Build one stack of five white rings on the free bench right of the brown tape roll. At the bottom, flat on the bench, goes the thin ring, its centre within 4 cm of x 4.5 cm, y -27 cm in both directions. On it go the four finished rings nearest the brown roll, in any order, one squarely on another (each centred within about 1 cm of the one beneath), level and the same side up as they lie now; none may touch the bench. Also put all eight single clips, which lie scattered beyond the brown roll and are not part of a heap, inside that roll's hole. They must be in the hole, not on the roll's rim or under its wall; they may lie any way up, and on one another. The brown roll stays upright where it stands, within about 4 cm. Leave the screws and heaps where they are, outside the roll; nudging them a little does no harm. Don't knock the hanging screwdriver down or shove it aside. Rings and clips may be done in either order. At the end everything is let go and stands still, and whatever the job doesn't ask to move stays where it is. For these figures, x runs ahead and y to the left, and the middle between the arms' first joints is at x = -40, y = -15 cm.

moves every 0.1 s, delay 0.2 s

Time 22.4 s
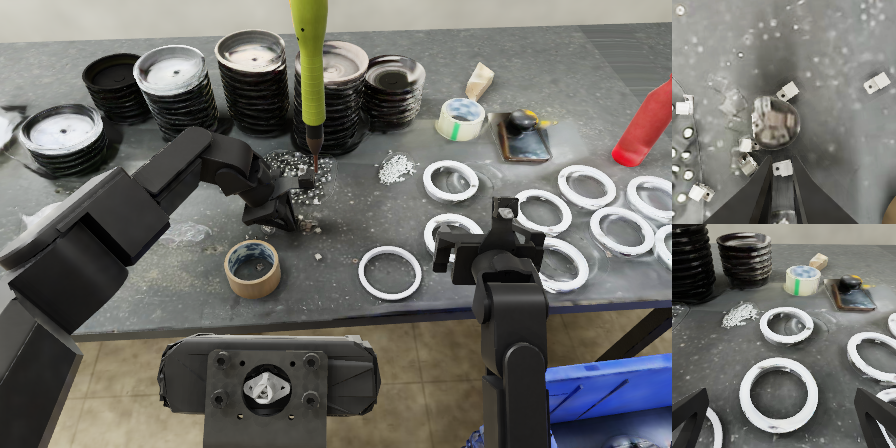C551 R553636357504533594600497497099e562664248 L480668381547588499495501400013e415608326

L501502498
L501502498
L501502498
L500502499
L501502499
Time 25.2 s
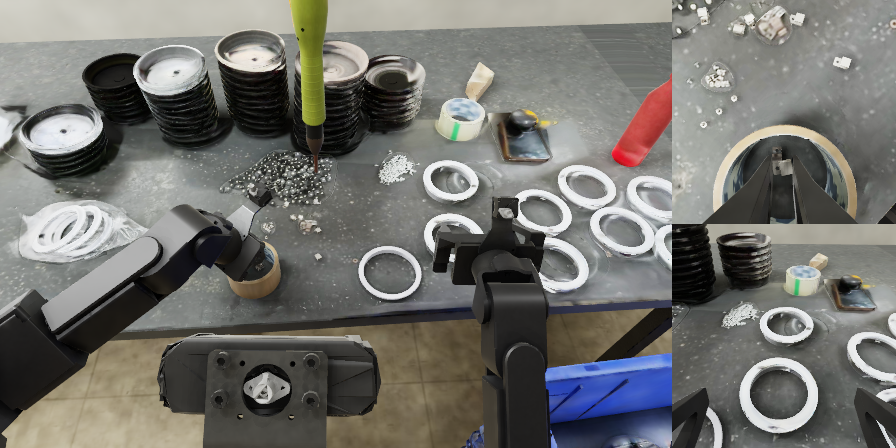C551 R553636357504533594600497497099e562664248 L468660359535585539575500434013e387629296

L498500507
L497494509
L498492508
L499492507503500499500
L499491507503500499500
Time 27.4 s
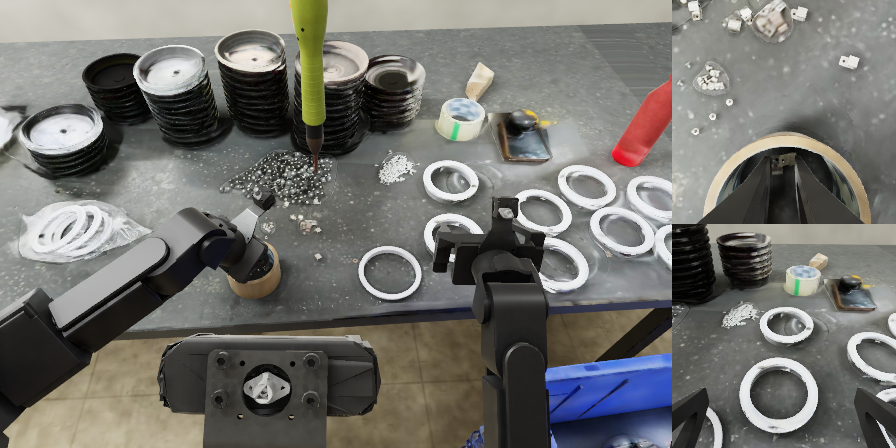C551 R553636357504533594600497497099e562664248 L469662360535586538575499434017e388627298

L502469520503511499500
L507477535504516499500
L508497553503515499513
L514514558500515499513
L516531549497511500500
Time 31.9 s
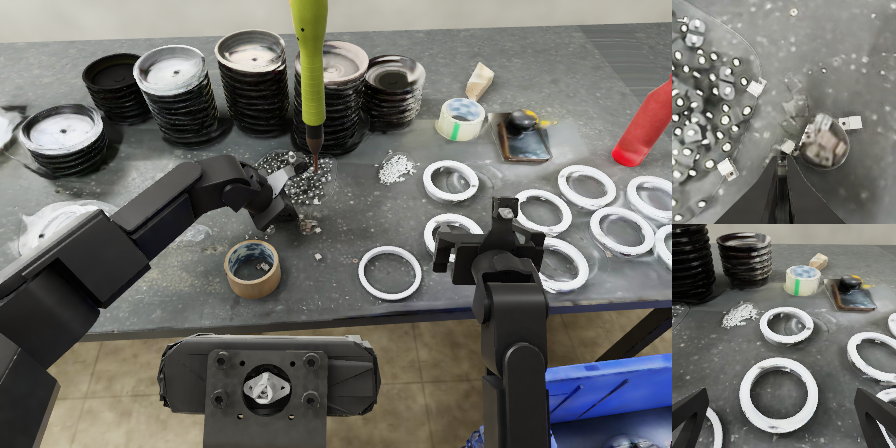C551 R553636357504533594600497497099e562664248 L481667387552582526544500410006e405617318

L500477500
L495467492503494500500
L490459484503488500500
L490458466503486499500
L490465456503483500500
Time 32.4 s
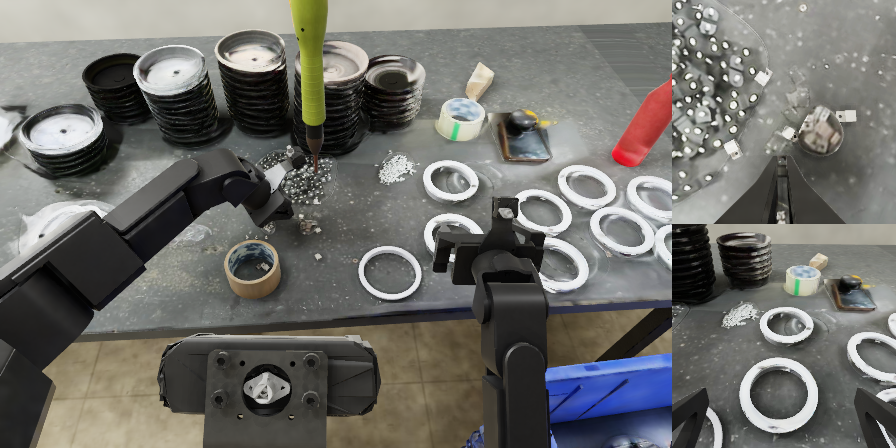C551 R553636357504533594600497497099e562664248 L478663386546584528553499415006e403618316

L491470450504484499500
L491473451504485499500
L491481460503487500500
L493487467503490500500
L495498481503493500500
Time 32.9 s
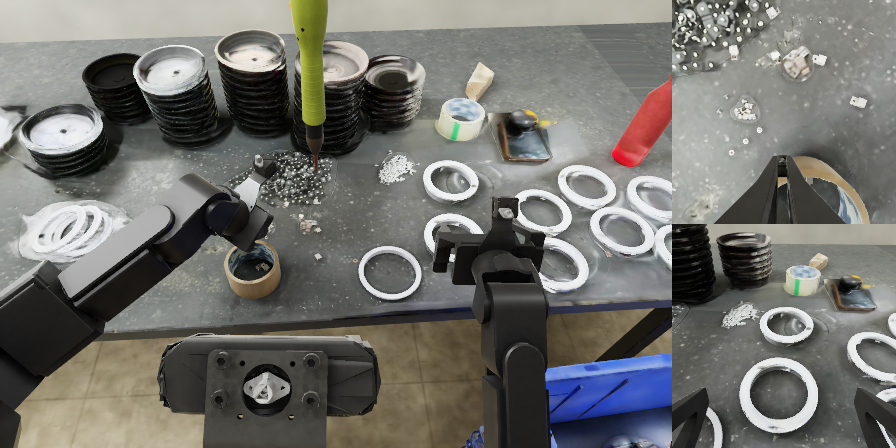C551 R553636357504533594600497497099e562664248 L469653364531586541581499441006e391626302

L496507490503496499500
L497512499503498500500e495498497
L497513503e496495501
L497510505
L497506509
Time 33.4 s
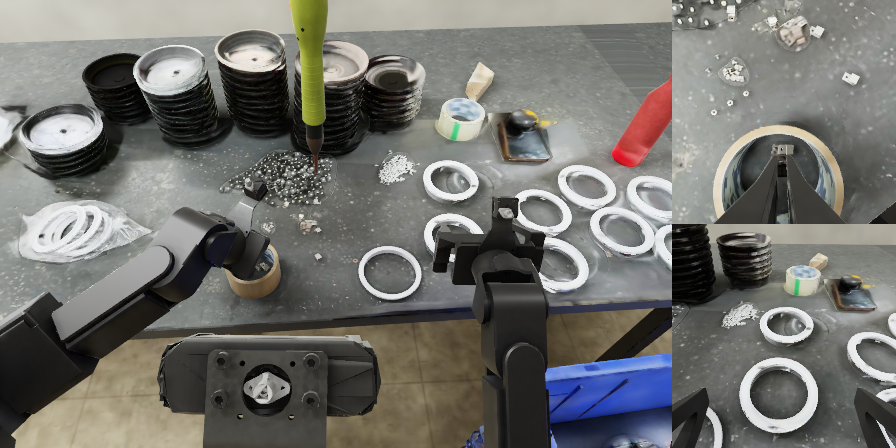C551 R553636357504533594600497497099e562664248 L468657359529585545585499448006e390630297

L499505508
L501505506
L502501504
L502498502
L503496501
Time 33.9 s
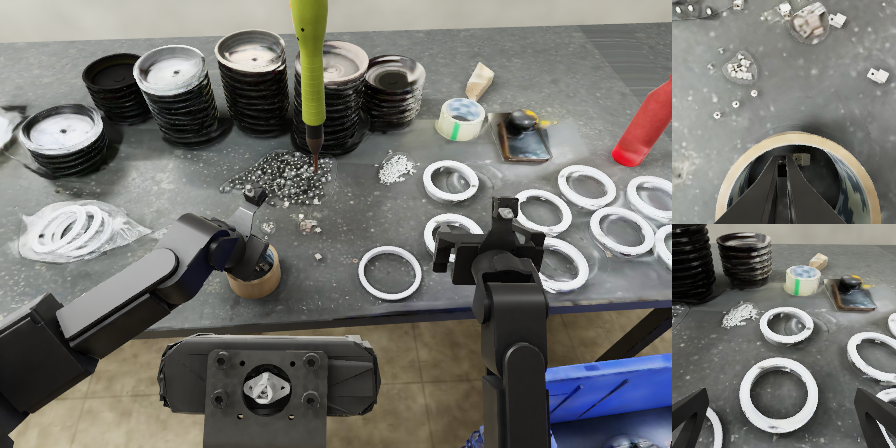C551 R553636357504533594600497497099e562664248 L466662362526585546586501449006e390630297

L504496501
L504496501
L503496500
L503496500
L502497500
L501498501
L501498501
L501498501
L501498501
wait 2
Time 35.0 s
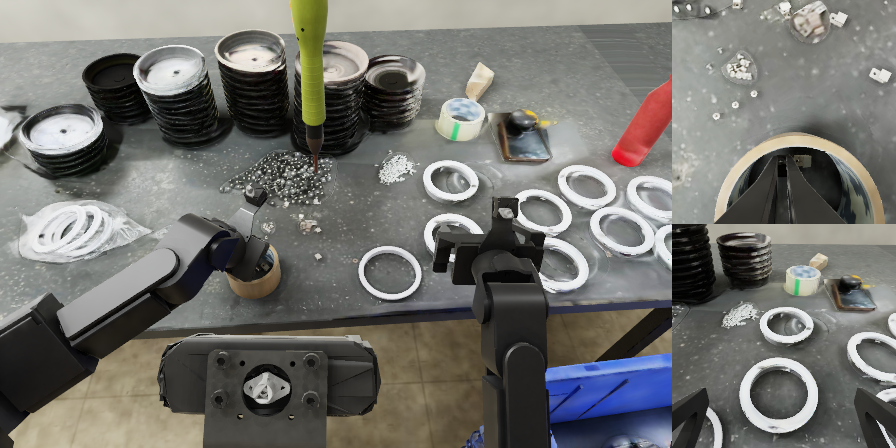C551 R553636357504533594600497497099e562664248 L467662362527585546586501448006e390630297

hold
L500500500500499500507
L500500500500499500507
L501500500500500500505
hold
hold
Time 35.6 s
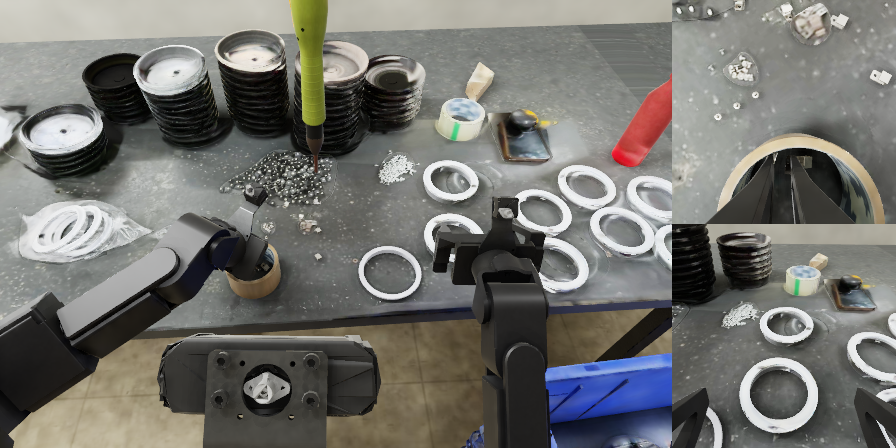C551 R553636357504533594600497497099e562664248 L467662362527585546586501449011e390629297

hold
L499492498
L498484496
L500473497501505499500
L499468500502508499500
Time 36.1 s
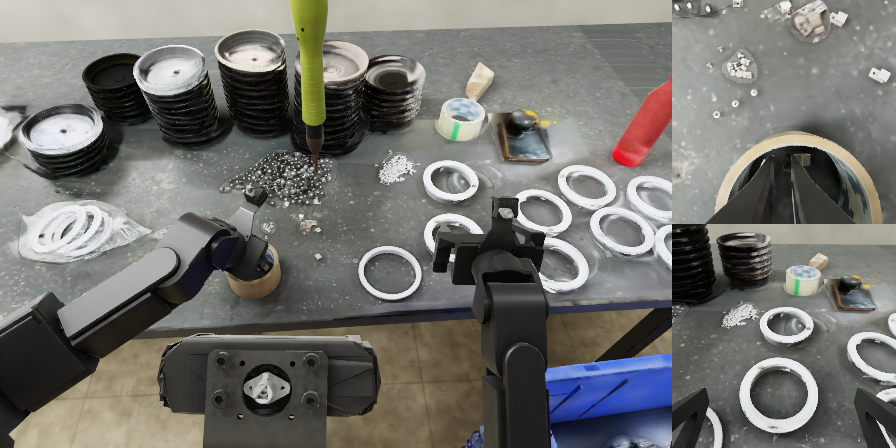C551 R553636357504533594600497497099e562664248 L467662361526585545586500449011e390629298

L497473511503515500500
L495480522503521500500
L493491534502522501513
L491500540501522501513
L493508542500522501508
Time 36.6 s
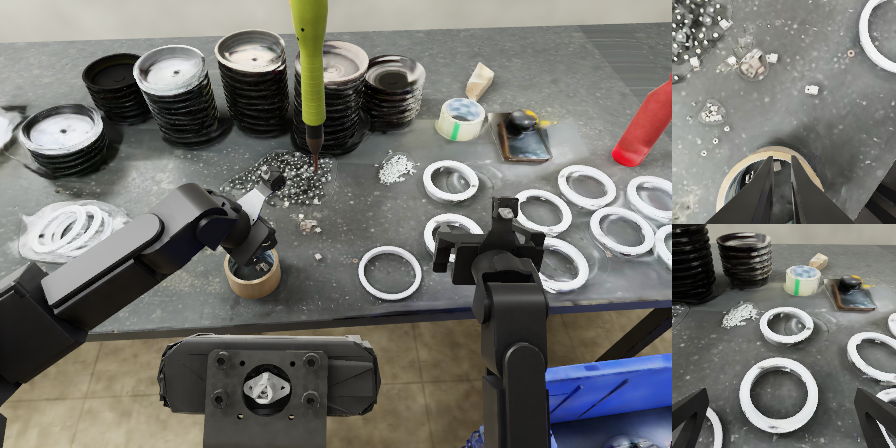C551 R553636357504533594600497497099e562664248 L475649363545583533559500419016e389620305

L497515541498523501500
L505518539498523500500
L506518540498521500500
L501522536498515502500
L500524532498511502500
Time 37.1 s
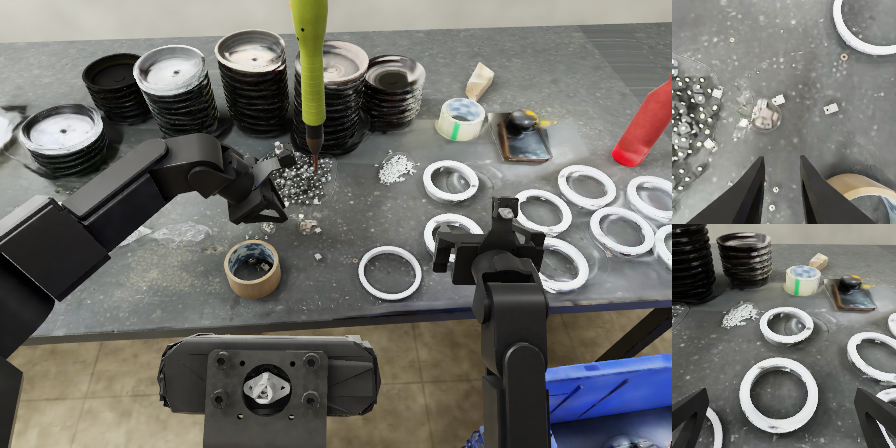C551 R553636357504533594600497497099e562664248 L480652378558581509512502401023e400608319

L501527521497506501500
L502527514497500501500
L499525506
L499519502
L498511500
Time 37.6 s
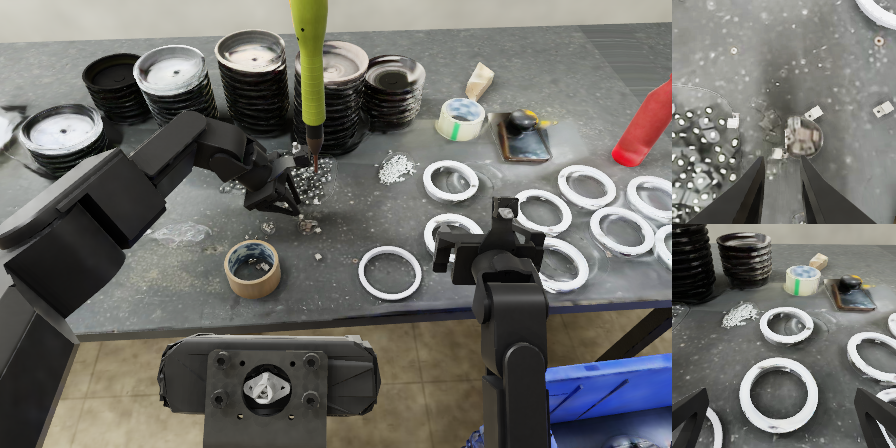C551 R553636357504533594600497497099e562664248 L483662387558582501499502400023e416602329

L498507499
L498505499
L498505499
L498505499
L498505499
L498504499
L499503499
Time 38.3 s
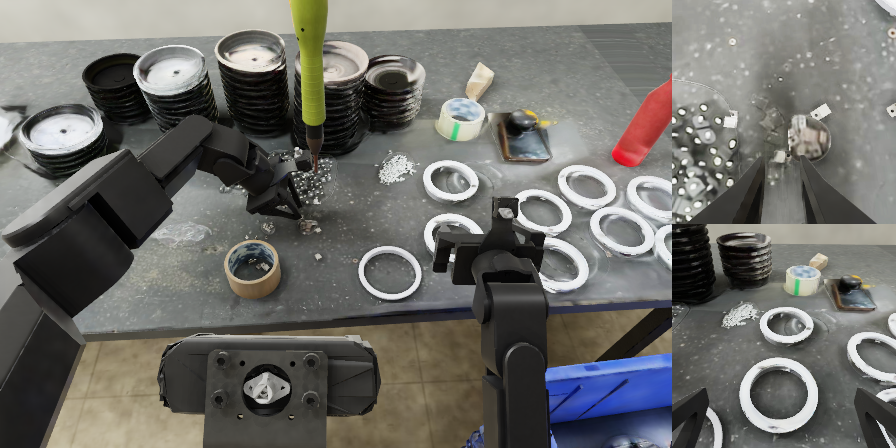C551 R553636357504533594600497497099e562664248 L483664387557582501500501400023e418602329

L499503498
L500502498
L500501499
hold
hold
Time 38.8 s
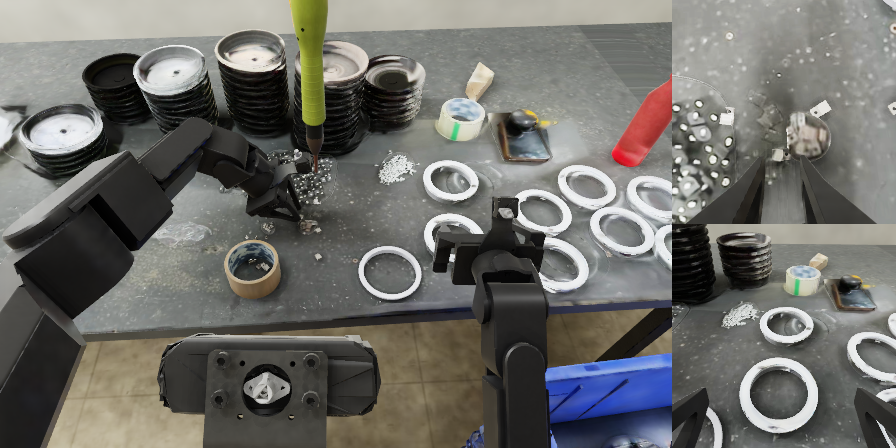C551 R553636357504533594600497497099e562664248 L483665387557582500500501400023e419603329

hold
L500502501
L499506502
L499508502
L500508501
L501504500
L501504500
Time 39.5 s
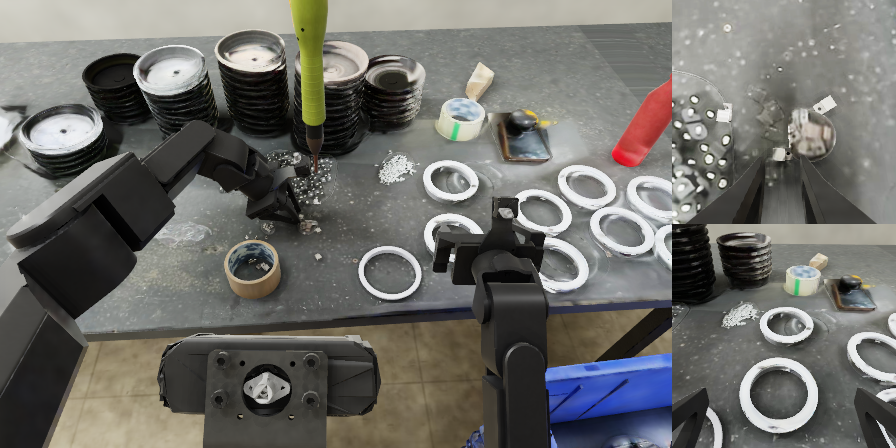C551 R553636357504533594600497497099e562664248 L483667387558582501500501400024e419603330

L501502500
L501501500
L503499500
L504499500
L505499500
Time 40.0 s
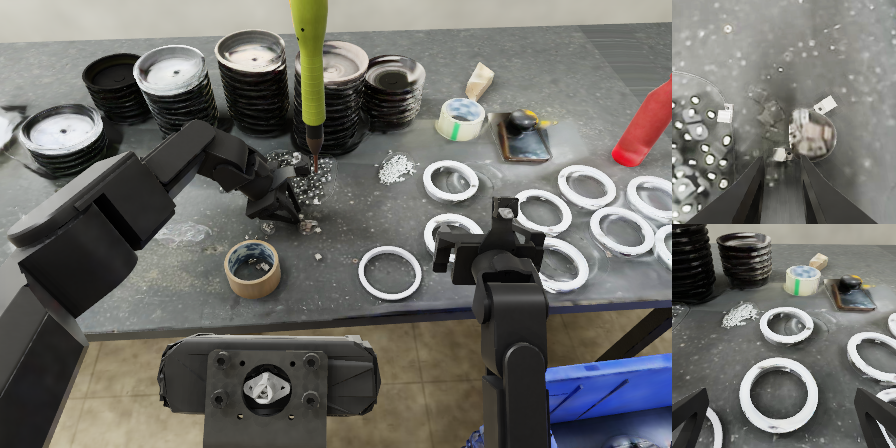C551 R553636357504533594600497497099e562664248 L483667387557582501500501400024e420602330

L507499500
L508500500
L510500500
L508500499499501499486
L503501499499500499486
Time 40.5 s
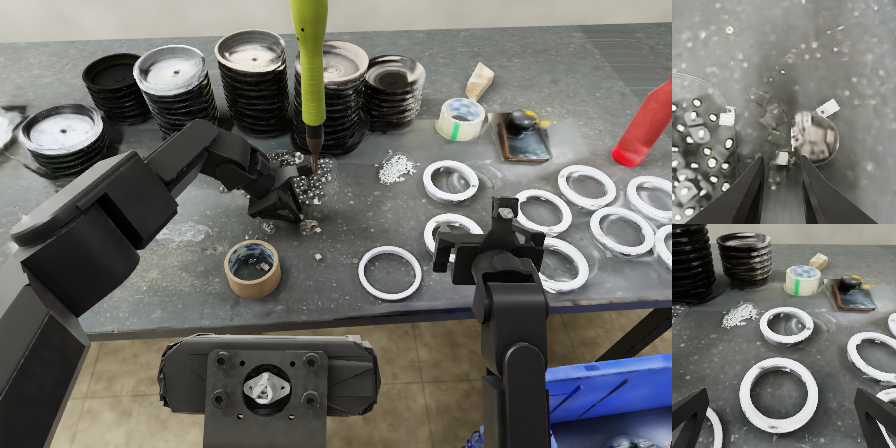C551 R553636357504533594600497497099e562664248 L485667388557582501499501400024e421602330

L499501501500499500492
L498500501
L498500501
L497501501
L497501500
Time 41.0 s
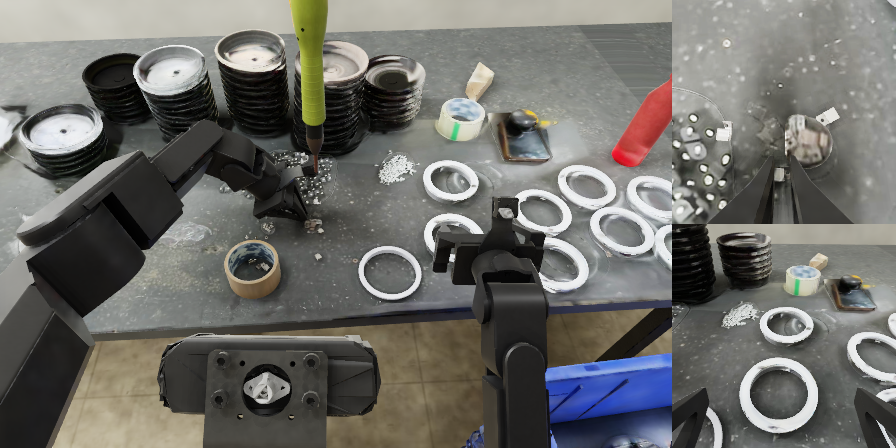C551 R553636357504533594600497497099e562664248 L486667387558582500499501400010e422603330

hold
hold
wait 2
L499495500
L499489500
L498483500
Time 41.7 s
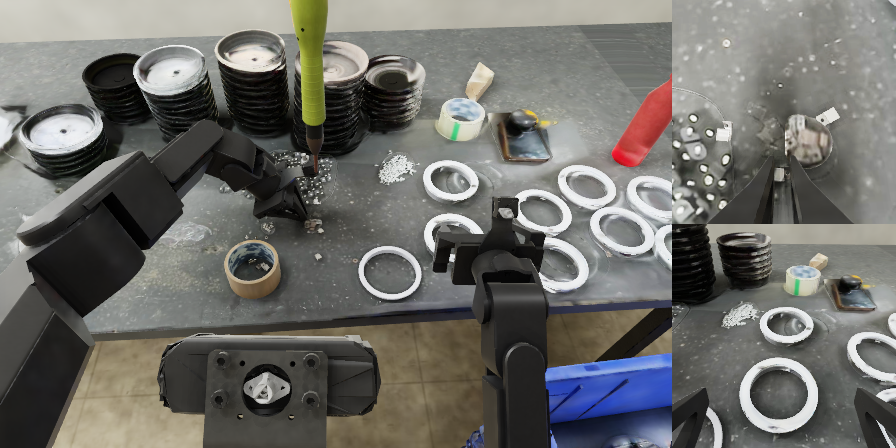C551 R553636357504533594600497497099e562664248 L486667387557582500500500400010e421603330

L497479501
L489472493501494500500
L481466485501489501500
L472468468503487502500
L473470459502485503500
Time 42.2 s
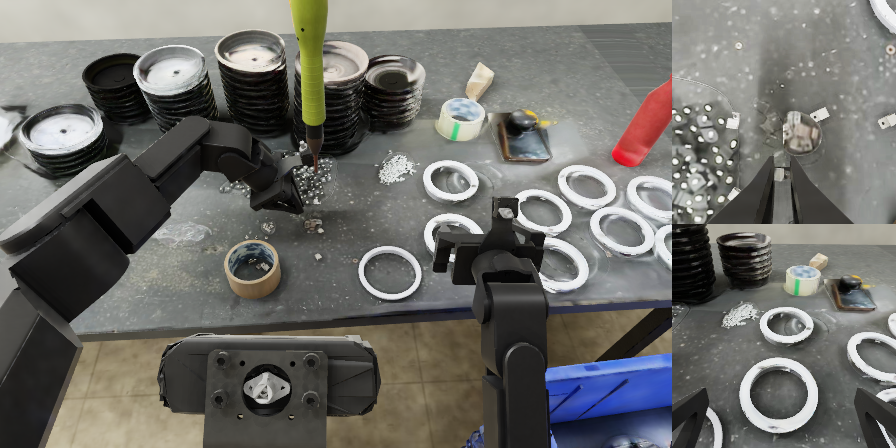C551 R553636357504533594600497497099e562664248 L481659385554584504510498401010e411605325

L482472449502486503500
L487474445502486504500
L494484448501489503500
L500492455501493502500
L504502473501496501500
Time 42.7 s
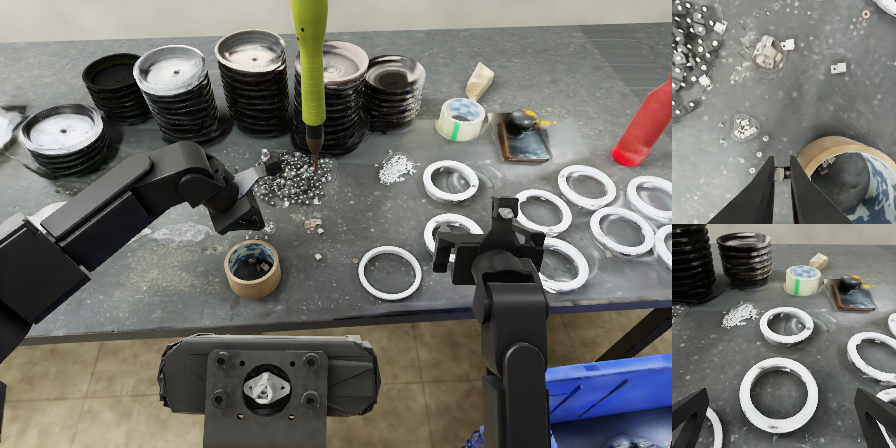C551 R553636357504533594600497497099e562664248 L468653368542589518541499409010e389613310

L502510485502497501500
L500515497501497501500
L502517500e501499501
L502513505e502497505
L500513505
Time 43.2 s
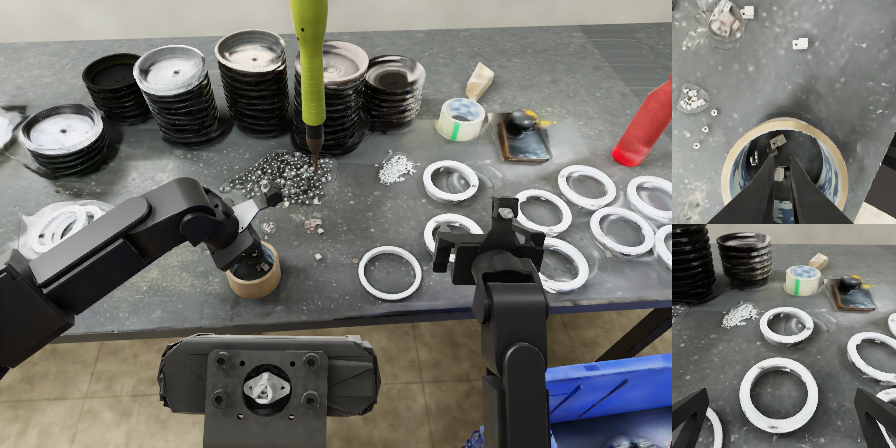C551 R553636357504533594600497497099e562664248 L470657357540589521548499412010e385618303

L500506509
L503507507
L503504505
L505501503
L506498502
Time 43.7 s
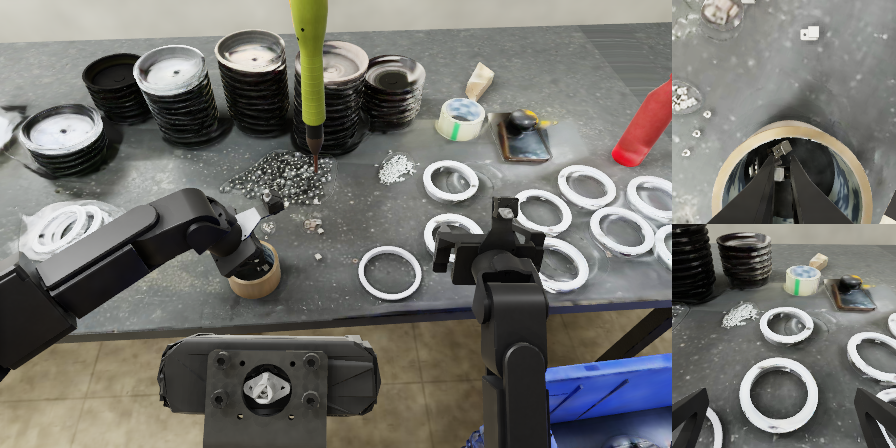C551 R553636357504533594600497497099e562664248 L468663359538590521549500413010e386618304

L506498502
L506498502
L506498502
L504498502
L502499502
L500499502
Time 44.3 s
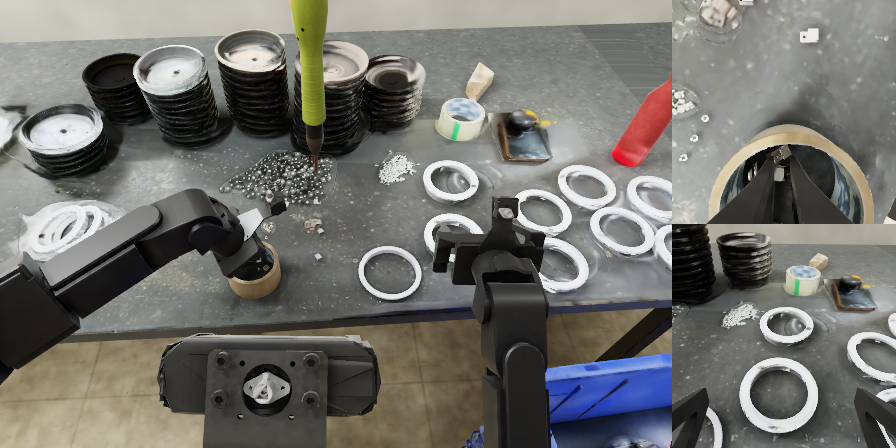C551 R553636357504533594600497497099e562664248 L470663359538590521548500412010e386618304

hold
L501498501
hold
hold
hold
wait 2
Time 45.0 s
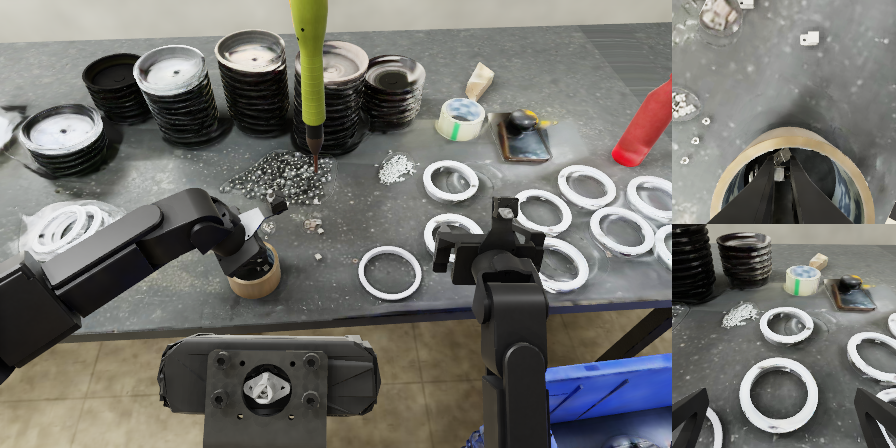C551 R553636357504533594600497497099e562664248 L470663359538590521548500412010e386618304

L500500500500500500508
L500500500500500500508
L500500500500500500505
hold
hold
hold
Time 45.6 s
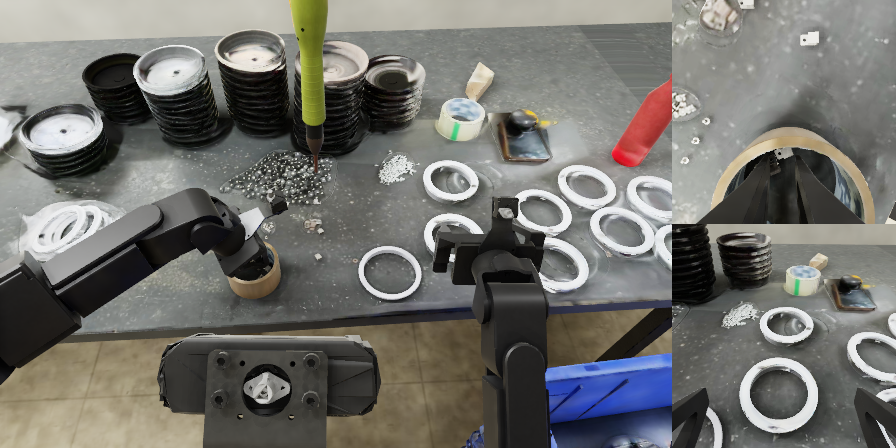C551 R553636357504533594600497497099e562664248 L470662359538590521548500412017e386618304

L498491499
L495482498
L494471502502496498500
L494466505503493496500
L493471519506485493500
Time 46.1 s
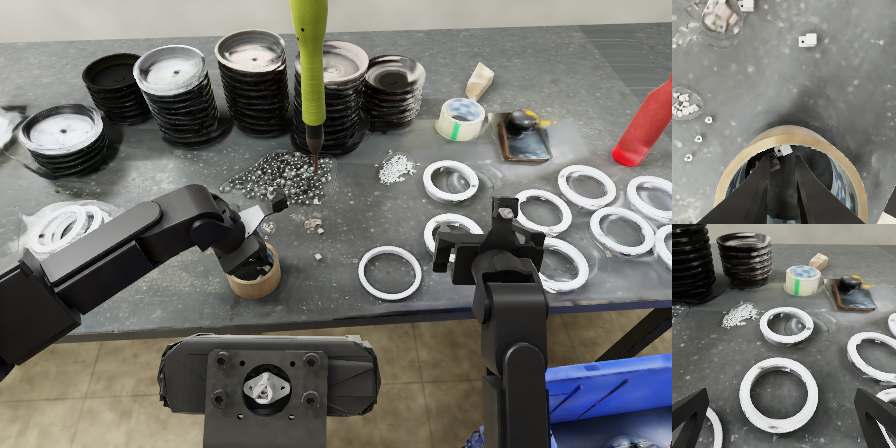C551 R553636357504533594600497497099e562664248 L470659359538590522549500413017e386617305

L494478532508478490500
L499492539509476490511
L507505540508477490511
L512516541507478490500
L506520545507478492495
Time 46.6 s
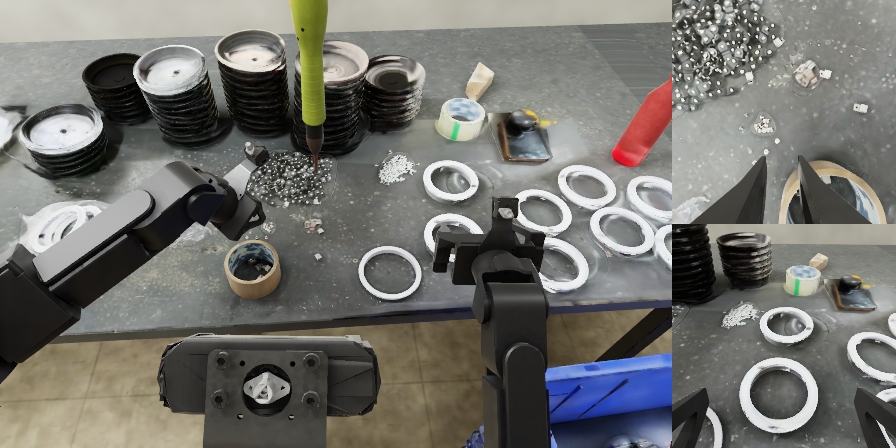C551 R553636357504533594600497497099e562664248 L469648373539580547574503433024e388619305

L502524539505481495494
L502526534504484496500
L503530521501489497500
L503535511499492499500
L501531503498495500500
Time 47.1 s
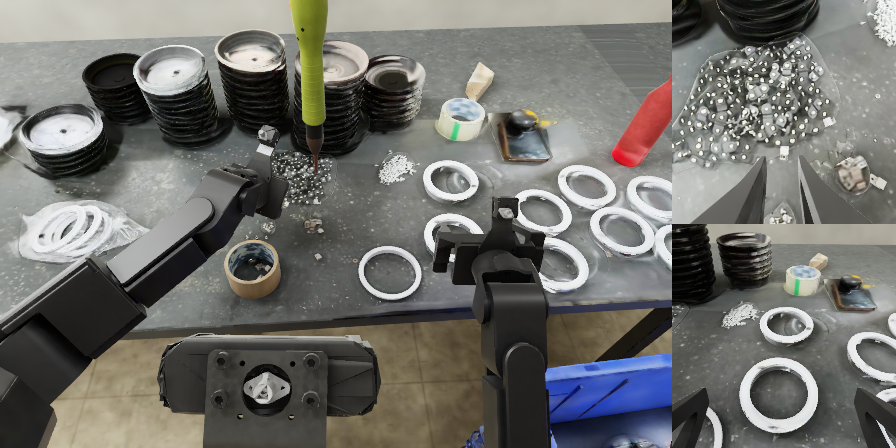C551 R553636357504533594600497497099e562664248 L476655394530566569591501460021e404628309

L502528498497498500500
L499517498
L497511498
L498508497
L498507497
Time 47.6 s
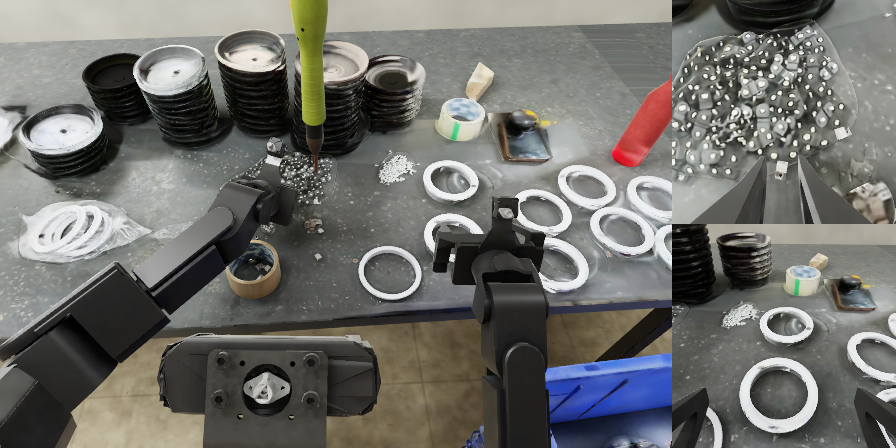C551 R553636357504533594600497497099e562664248 L477662396527566570593501464021e409632309

L498507497
L498507497
L498506498
L499504499
hold
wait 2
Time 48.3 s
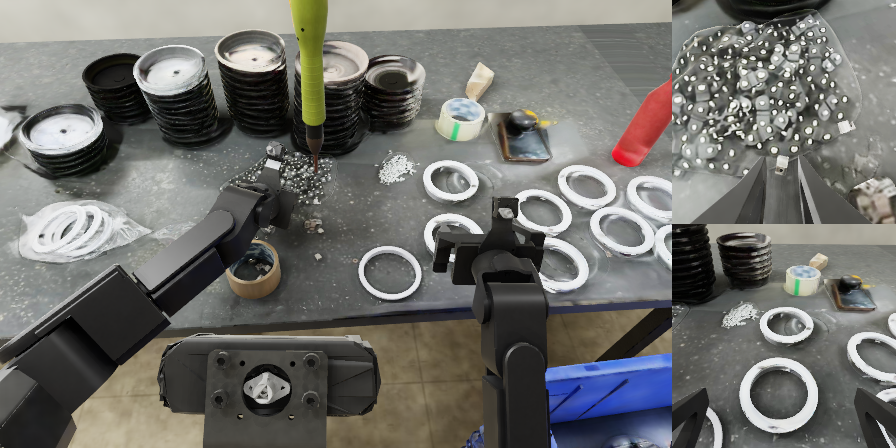C551 R553636357504533594600497497099e562664248 L477664395526567569593501464021e409632309

L500505499
L500510498
L500513498
L500512499
L500504500
L500500500
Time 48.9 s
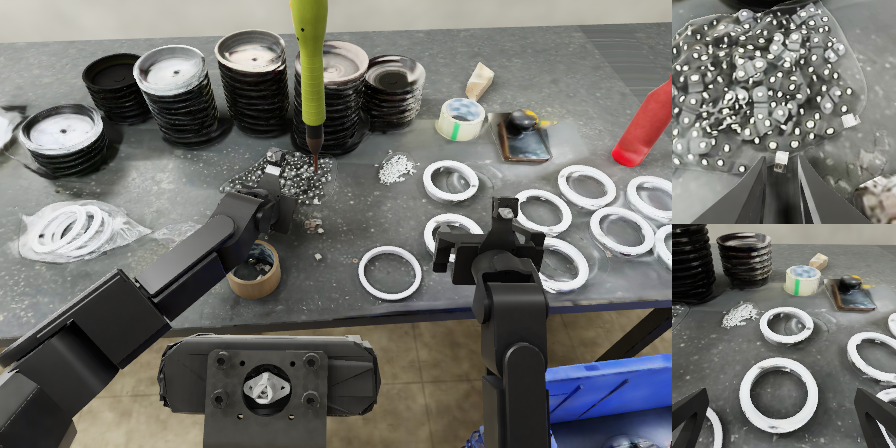C551 R553636357504533594600497497099e562664248 L477667395527567570593500464021e409633308

hold
L500499501
L501499502
L501499503
L501499504
L501501504
L500501503500500500487
L499500502500500500487
L498500502499499500494
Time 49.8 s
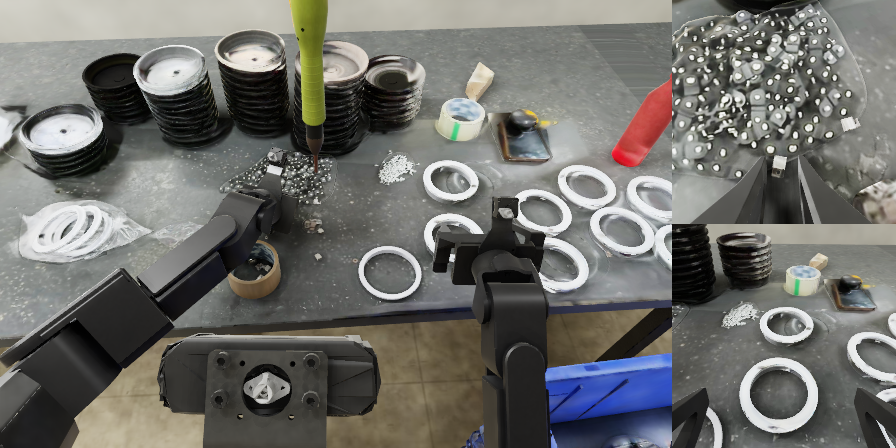C551 R553636357504533594600497497099e562664248 L478667396527566570593500463014e410633308

L497500502
L497499502
L497501502
L497501502
L497501501
hold
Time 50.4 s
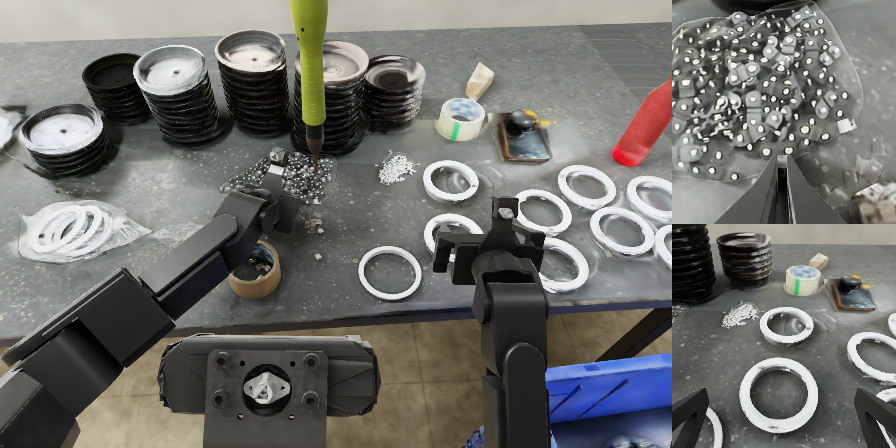C551 R553636357504533594600497497099e562664248 L478667396527566570593500463006e410633308

hold
L499494500
L499488500
L501482499
L503477498
L500468486500502500500
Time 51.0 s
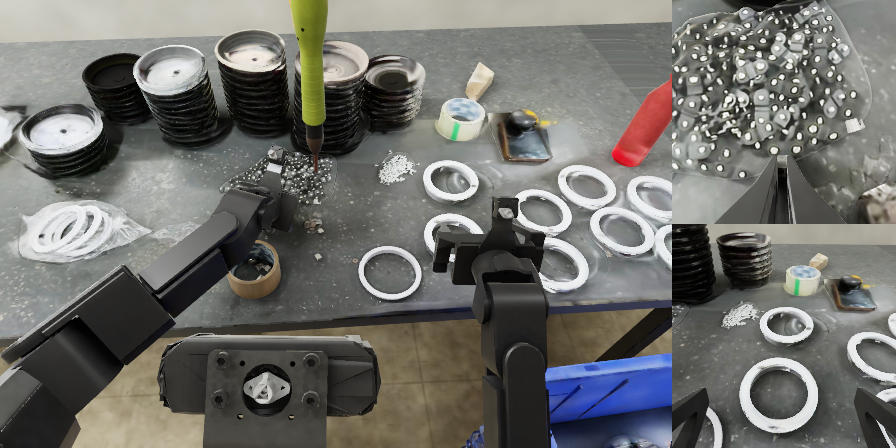C551 R553636357504533594600497497099e562664248 L477667396525569568594500465006e409632309

L495460474498502502500
L489458459497503503500
L489459448495503503500
L491468443495504503500
L493478443496505502500e476498483
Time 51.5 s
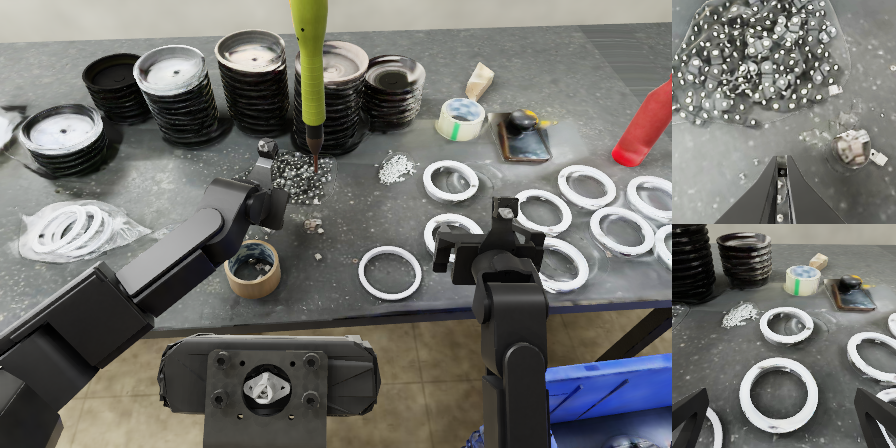C551 R553636357504533594600497497099e562664248 L471655381521578558594499467006e402630307

L493493450496504502500e480500484
L493502458496502502500
L495509474498502503500
L498515485499502501500
L498520493e494498496
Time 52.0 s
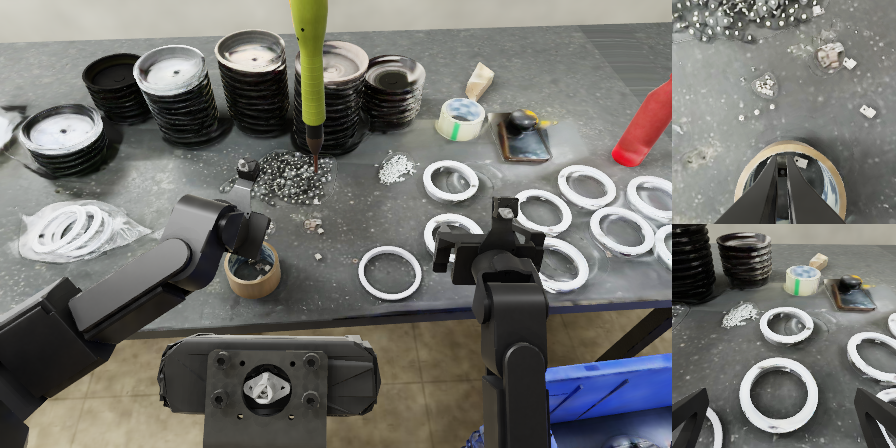C551 R553636357504533594600497497099e562664248 L467652363519584550594499466006e394629302

L498519499e495496499
L496516502500502503500
L497510506
L498508504
L500508502
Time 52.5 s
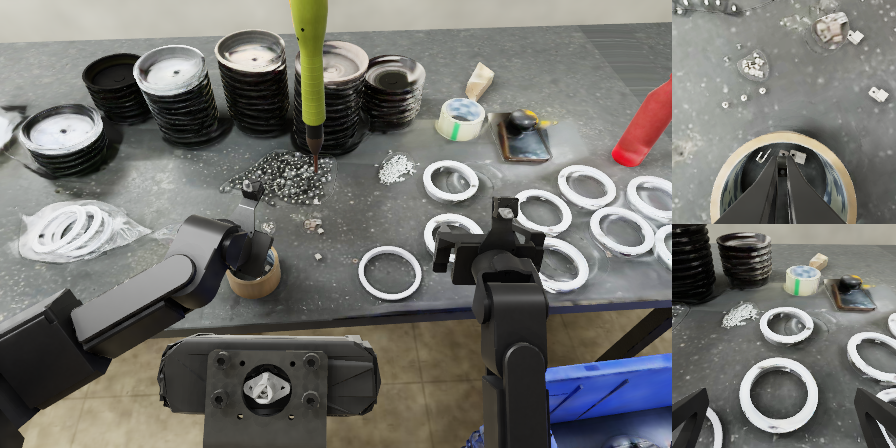C551 R553636357504533594600497497099e562664248 L467660361519585549593500464006e393630300

L502504500
L502502498
L503501496
L503500497
L503500496
